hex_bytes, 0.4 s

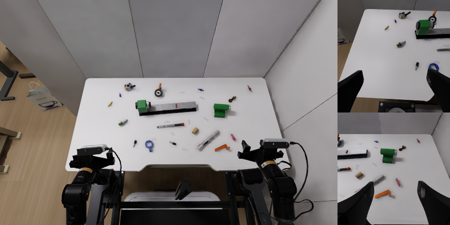R 345 746 245, -1 57 82, 100 0 2, 70. L -288 767 215, -4 64 77, 100 -2 7, 100. Camera 1012, 0 89 46, 100 0 0

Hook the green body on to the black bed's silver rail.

85C7E6A5474A358B764E6800800800800800800000
